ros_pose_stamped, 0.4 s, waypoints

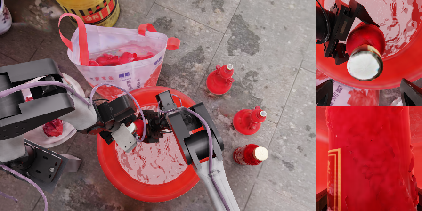R 221 84 153, -44 62 -65, -82 -57 1, 77. L 199 122 301, 14 -20 -97, -88 43 -21, 75. Camera 119 -40 1146, 22 9 -97, 39 -92 0
right_pose: {position: {x: 0.2208, y: 0.0844, z: 0.1534}, orientation: {x: -0.805, y: 0.423, z: 0.370, w: 0.189}}
right_gripper: {position: 0.0773}
left_pose: {position: {x: 0.1988, y: 0.1221, z: 0.3010}, orientation: {x: -0.521, y: 0.845, z: -0.122, w: 0.008}}
left_gripper: {position: 0.0745}

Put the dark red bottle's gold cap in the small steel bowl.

right_pose: {position: {x: 0.2179, y: 0.0836, z: 0.1517}, orientation: {x: -0.804, y: 0.421, z: 0.375, w: 0.189}}
right_gripper: {position: 0.0371}
left_pose: {position: {x: 0.1990, y: 0.1189, z: 0.2959}, orientation: {x: -0.523, y: 0.844, z: -0.118, w: 0.007}}
left_gripper: {position: 0.0738}
